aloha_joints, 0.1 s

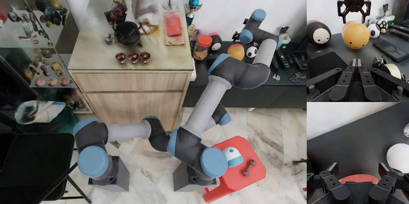R joints -213 -23 29 -113 -87 -10, 877 -644 227, 27 -11 -96, -39 -92 0, 78. L joints -246 37 -59 -133 -59 -13, 618 -500 218, 79 -50 -35, -54 -84 0, 1. Camera -152 18 1104, 51 -2 -86, 0 -100 2
[-4.298, 0.638, -1.036, -2.323, -1.026, -0.225, 0.01, -3.720, -0.394, 0.509, -1.979, -1.521, -0.167, 0.92]

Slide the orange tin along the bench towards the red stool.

[-4.298, 0.638, -1.036, -2.323, -1.026, -0.224, 0.00, -3.720, -0.396, 0.495, -1.920, -1.495, -0.287, 0.49]
